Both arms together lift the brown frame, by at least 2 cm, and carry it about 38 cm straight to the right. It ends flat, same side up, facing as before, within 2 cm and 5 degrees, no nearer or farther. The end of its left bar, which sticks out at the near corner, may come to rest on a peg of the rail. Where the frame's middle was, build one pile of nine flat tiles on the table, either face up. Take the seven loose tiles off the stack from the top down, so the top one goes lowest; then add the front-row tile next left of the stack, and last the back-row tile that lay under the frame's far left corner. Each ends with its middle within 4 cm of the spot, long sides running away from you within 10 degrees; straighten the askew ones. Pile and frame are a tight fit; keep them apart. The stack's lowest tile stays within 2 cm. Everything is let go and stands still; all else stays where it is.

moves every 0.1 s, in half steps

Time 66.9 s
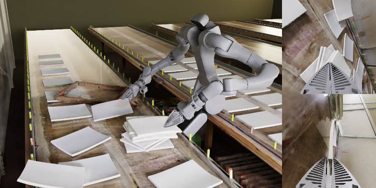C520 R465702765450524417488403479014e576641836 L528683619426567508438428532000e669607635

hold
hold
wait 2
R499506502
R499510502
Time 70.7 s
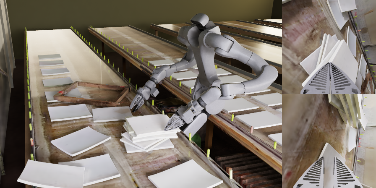C520 R483707730441561446455420459031e604644822 L529695636426566508439428532000e672614644

R493482387504526495500 L480502563
R488480402503522497500 L481502561
R485502433501516496500 L485502548
R483522458499510497500 L491502531
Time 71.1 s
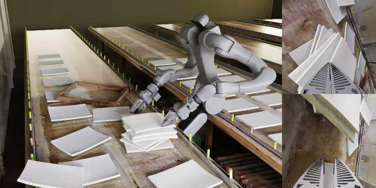C520 R483706714438564455448423462031e605652804 L526695646426566508439427532000e672618646

R486534480 L500498506
R486534491 L505494491
R490518505 L507492486
R493506514 L509492486
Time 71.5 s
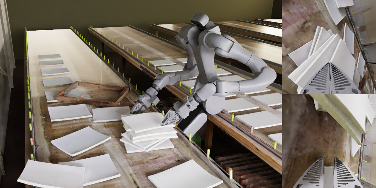C520 R481713712437565457447424463031e604653801 L526693645425566507439427532000e672617646

R492500516 L507498492
R496498511 L506504500
R498498506 L505506504
L504504501
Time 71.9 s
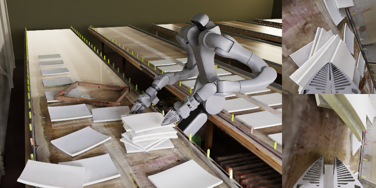C520 R481713715437565457447424463031e604653802 L526692644426566507439428532000e672617646

R503488492 L504504501
R505480485 L504504501
R523478483494492504507 L502504501
R533474484489486507507
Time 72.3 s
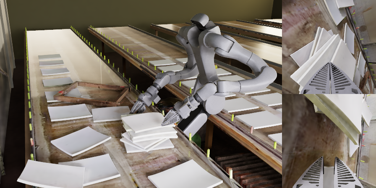C520 R483709712437562453450422463036e605651805 L526693644426567508439428532000e672617646

R557476488486474510500
R576474489483464513500
R594476491480456516500
R603476490477452517500
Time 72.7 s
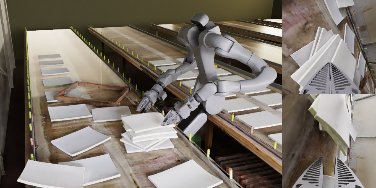C520 R497701709446546429469411466037e606643823 L527693644426567508438428532000e672617646

R611484492480450516500
R608484493480452516500
R591486494483458513500
R573488496485466512500
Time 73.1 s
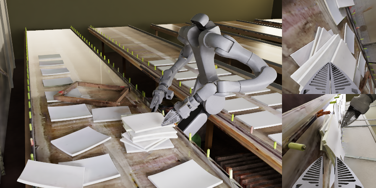C520 R517696707468529410489404474037e599635837 L526693644426567508438428532000e672617646

R547490499490476509500
R525496500494486504500e474496514
R511498500497494503500
R505500498
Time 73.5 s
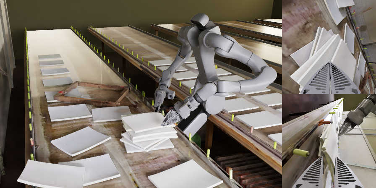C520 R522695707475524406494403476037e595634839 L526693644426567508438428532000e672617646

hold
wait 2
R491502497497498501494 L511500504
R479500495495498502494 L521500507
R466500488490498503500 L542498513
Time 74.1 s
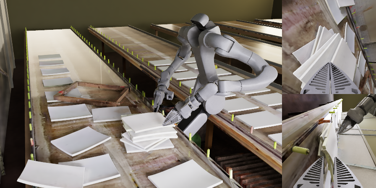C520 R520695707476523406495403478031e593635839 L528693645426567508438428532000e674616647

R457498485487498502500 L559500519
R460498482489500502500 L567504526
R471496479493500502500 L567506526
R486496478 L555510530
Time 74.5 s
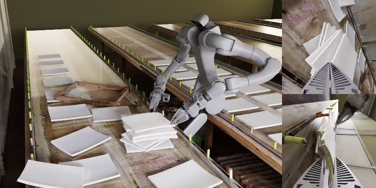C520 R514696704477516404497401484031e588641834 L540693650426566508439428532000e682607657

R492496480 L541514535
R498500487 L518508532
R500500494 L505502523
L494498517
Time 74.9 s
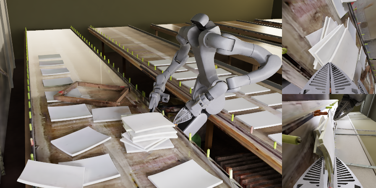C520 R513695701477515404497401485031e587643833 L545695656426567508438428532000e685604663

L490498516
L487498519
L484496522
L485496520
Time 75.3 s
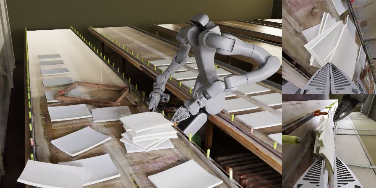C520 R513695701476515404497401485031e587643833 L543695662426567509438428532000e684607664

L486496516
L494492500
L501486485
L507484481
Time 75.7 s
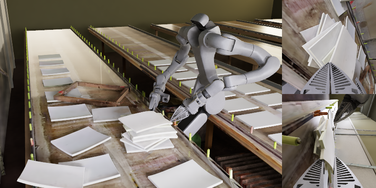C520 R513695701477515404497401485031e587643833 L542694661426567507438428532000e684607665

L507486486
L504490495
L500494500
L497494501
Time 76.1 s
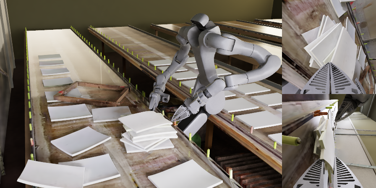C520 R513695701477515404497401485031e587643833 L543693660426567507438429532000e685605664

L497496501
L497496501
L497496501
L497496501
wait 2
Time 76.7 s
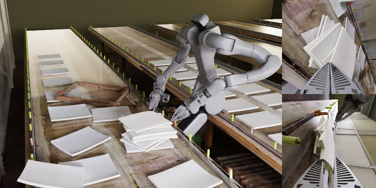C520 R513695701477515404497401485031e587643833 L543693660426567508438428532000e685605664

hold
hold
R500498500500500500469
R500498500500500500469
R499498502500500500486
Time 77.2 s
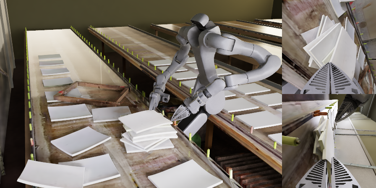C520 R513695701477515404497401485015e587643833 L543692660426567508438428532000e685605664

R499498502500500500486
R497488501500500500486
R497478503
R497454509 L492492493
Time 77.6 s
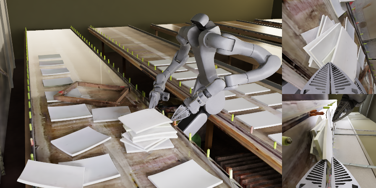C520 R512691701476515404497401486013e587642834 L542692660426567508438428532000e684606663

R496434511500500500490 L484484486
R492432518497502501490 L460472469
R482442532500504500490 L438462453
R461468556503510499490 L409472432
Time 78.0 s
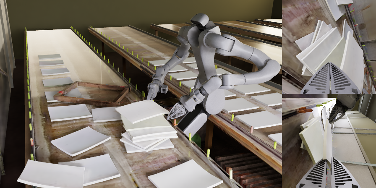C520 R508678706474514404497401486013e588636839 L534687653426567508438428531000e679611654

R448490575503516499490 L391486417
R433502593503520499490 L395490419
R423506604503522499490 L406492429
R420506608503522499490 L437496450
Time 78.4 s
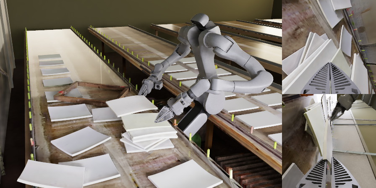C520 R493677725461515409495401486013e590630844 L515686640426567508438428532000e664620637

R422506608503520497490 L459496465
R425514605503518497490 L482500485
R426522603503518497490 L494502494e493484483
R424534601503516499490 L501504498e497480484
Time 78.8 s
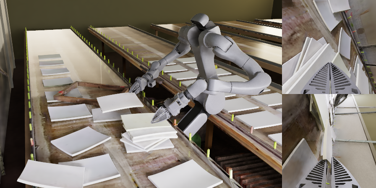C520 R478681746449518416491402484013e589628845 L511685637426566508439428532000e660620633

R426540597503512499490 L503504499
R434536579503508499490
R444530563503506499490
R460518541
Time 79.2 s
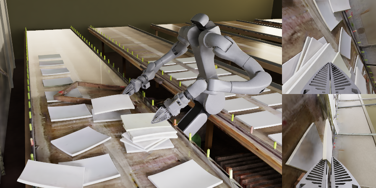C520 R466689761445521419488402483013e583630845 L512685637426567508439428532000e660618632

R472506526501504503490
R485498512 Le499486491
R492496504 Le499488491
R492494504
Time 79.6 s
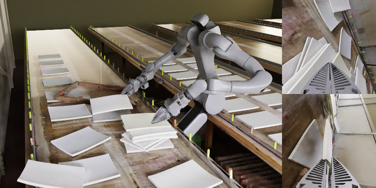C520 R465690763444521420488402482013e581630845 L512685636426567508438428532000e659617631

R492496504
R492496504
R493496502
R496496501
